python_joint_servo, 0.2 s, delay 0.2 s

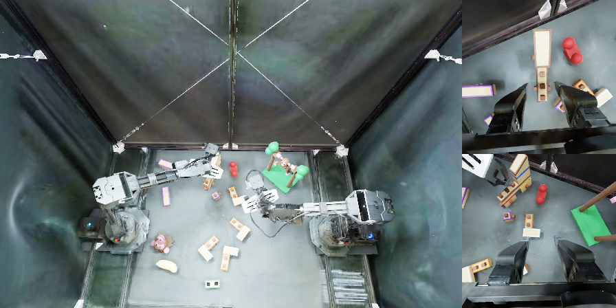R joints -2 -4 26 -43 55 86, 128 -94 159, 57 27 -78, 42 -91 -1, 45. L joints 28 12 11 22 52 -56, 261 100 102, 39 -10 -92, -32 -95 -3, 51. Camera -223 8 1241, 45 -1 -89, 1 -100 2
right.servo_j([-0.038, -0.068, 0.461, -0.751, 0.966, 1.499])
right.gripper.move(0.045)
left.servo_j([0.483, 0.211, 0.197, 0.389, 0.914, -0.978])
left.gripper.move(0.051)

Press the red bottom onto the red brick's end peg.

right.gripper.move(0.046)
left.servo_j([0.469, 0.189, 0.253, 0.506, 0.797, -1.061])
left.gripper.move(0.052)
